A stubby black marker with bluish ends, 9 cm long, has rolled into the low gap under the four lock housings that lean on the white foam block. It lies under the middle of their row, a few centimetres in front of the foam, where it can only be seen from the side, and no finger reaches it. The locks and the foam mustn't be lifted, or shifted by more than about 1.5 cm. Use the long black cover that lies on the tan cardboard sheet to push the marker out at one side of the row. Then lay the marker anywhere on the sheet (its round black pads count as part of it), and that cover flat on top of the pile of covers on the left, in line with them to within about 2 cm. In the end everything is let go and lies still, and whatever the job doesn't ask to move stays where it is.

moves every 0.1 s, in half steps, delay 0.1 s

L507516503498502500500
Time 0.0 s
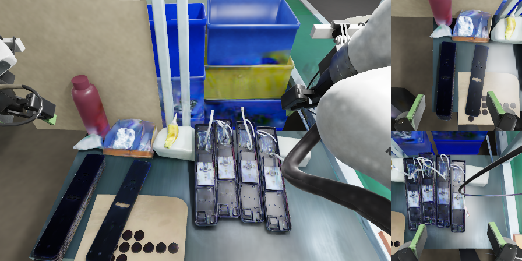C544 R560586352501586551600499499086e579547202 L409592353501589546600499499086e423546205

L513532506494502501500
L523556512490504500500
L534574520488506500500
L541586527486508501500
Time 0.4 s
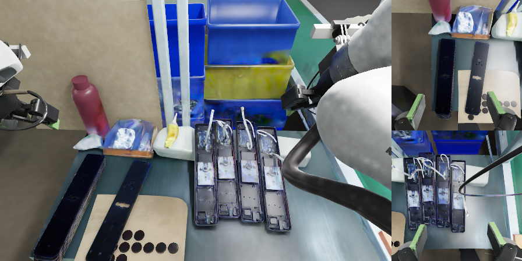C544 R560586352501586551600499499086e579547202 L410597353501590543600499498086e423544206

L537564524490506500500
L539566523488506500500
L541568525487504498500
L545578526487506498500
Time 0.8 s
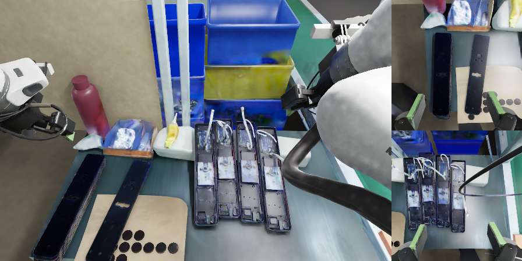C544 R560586352501586551600499499086e579547202 L414608355502593537600500495086e422538212

L541568523489504498500
L543572525487504498500
L545574524486502499500
L548582528486504499500
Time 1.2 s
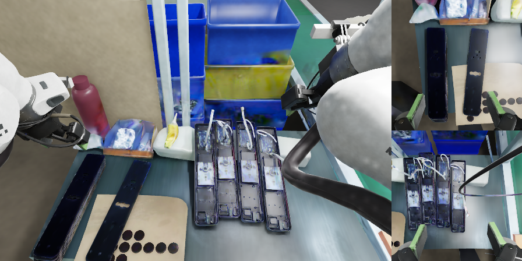C544 R560586352501586551600499499086e579547202 L418619358502595531600500491086e420532221

L543570525487502498500
L543574525487502498500
L543576527486502501500
L548582528486504501500
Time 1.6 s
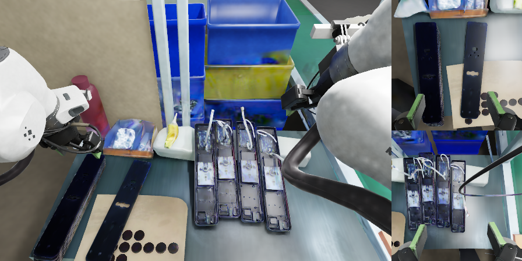C544 R560586352501586551600499499086e579547202 L423631360503597525599500488086e420526233

L543566527488502500500
L544568531487502498500
L545572535486502501500
L547580536484504501500
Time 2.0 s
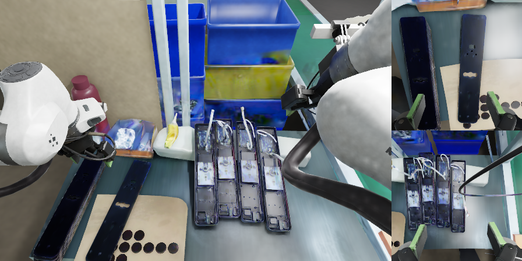C544 R560586352501586551600499499086e579547202 L427642361502598518599501485086e420522246

L543568533488502500500
L545572535486502501500
L545576535486502501500
L549584536486502501500
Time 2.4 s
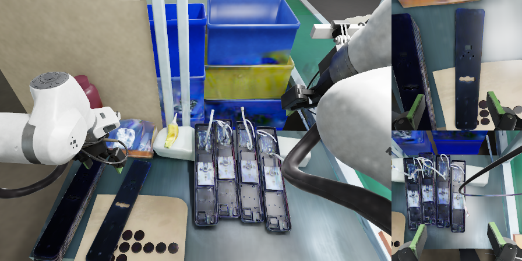C544 R560586352501586551600499499086e579547202 L431652363501599511598501482086e422520262

L545570533488502500500
L543576535488502500500
L541580535488502500500
L541584537490502502500
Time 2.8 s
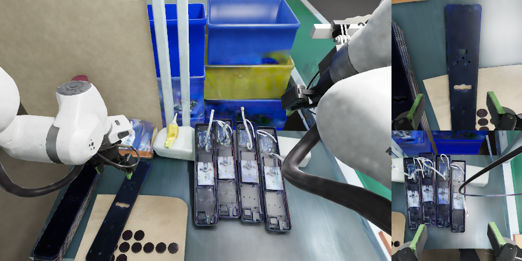C544 R560586352501586551600499499086e579547202 L436665366501600504598500479086e424521279

L534570532492500501500
L528566530
L521558529
L515550528
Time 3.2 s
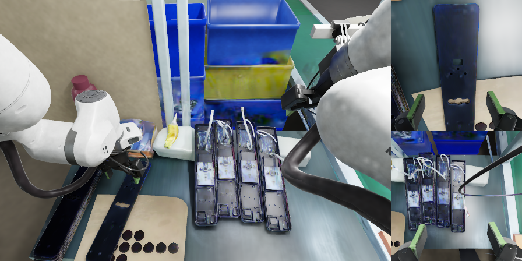C544 R560586352501586551600499499086e579547202 L439674368501600500598499478086e426524291

L514544524
L514538522500500502500
L514530520
L512524520
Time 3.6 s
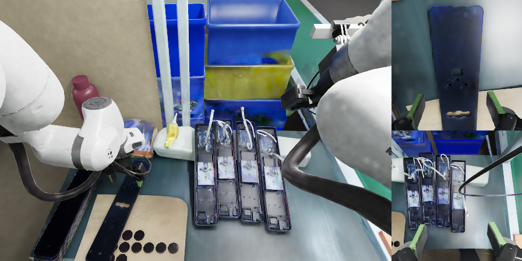C544 R560586352501586551600499499086e579547202 L440681369501600500598499478086e427527298

L512520520
L509520519
L509520517
L509518517
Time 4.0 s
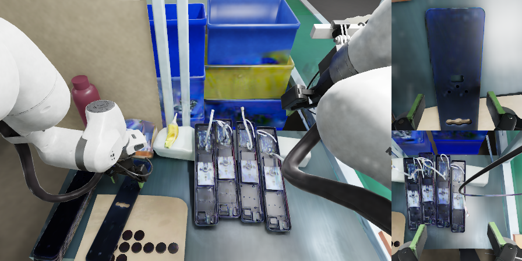C544 R560586352501586551600499499086e579547202 L441684370501600499598499478086e427528302

L509512515
L509506515
L508502513
L506498513
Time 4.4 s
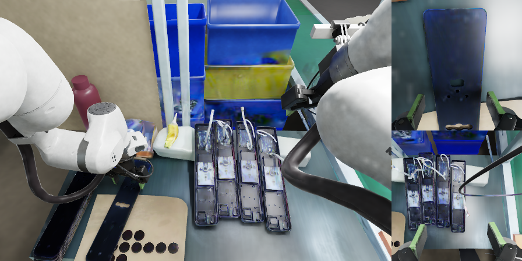C544 R560586352501586551600499499086e579547202 L441686371501600499598499478086e427530304

L506498513
L506498509
L503500506
hold
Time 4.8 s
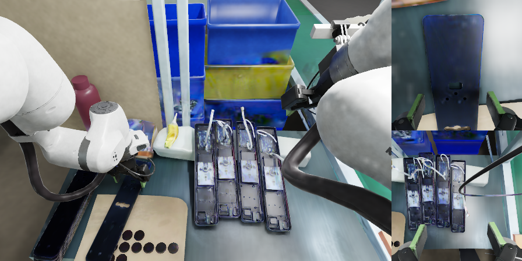C544 R560586352501586551600499499086e579547202 L442685372500600500598500478086e428530304

hold
hold
hold
hold
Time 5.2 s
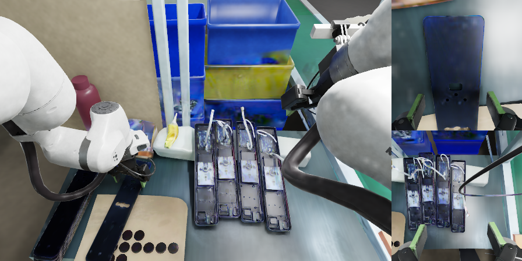C544 R560586352501586551600499499086e579547202 L442686372500600500598500478086e428530305

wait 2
L502506500
L502512500498502500500
L502516498
L500520500
L500518502
